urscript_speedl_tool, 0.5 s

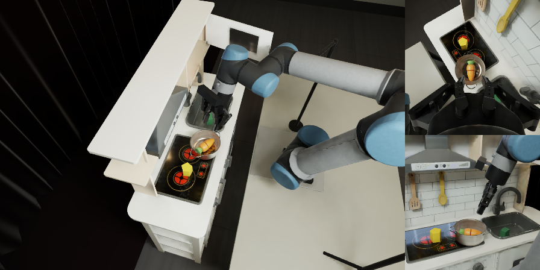R 28 791 618, -26 94 -23, -65 1 76, 44. Camera 927, 0 82 58, 100 0 0

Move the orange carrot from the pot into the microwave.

speedl(in_tool([-0.007, -0.012, 0.046, -0.03, 0.03, 0.02]), a=5)
rq_move(122)
